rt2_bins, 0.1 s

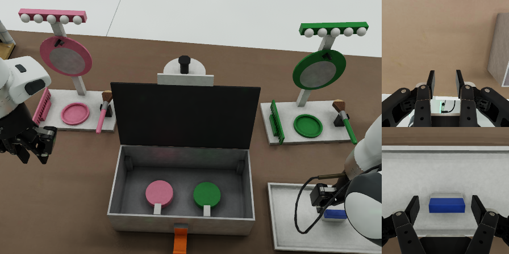R 349 -306 37, 1 -1 -100, 5 -100 1, 75. L 340 331 180, 0 0 -100, 4 -100 0, 34. Camera 36 4 733, 59 4 -81, 9 -100 1

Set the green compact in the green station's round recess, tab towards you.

0 128 128 132 128 128 128 38 128 128 128 128 128 128 155
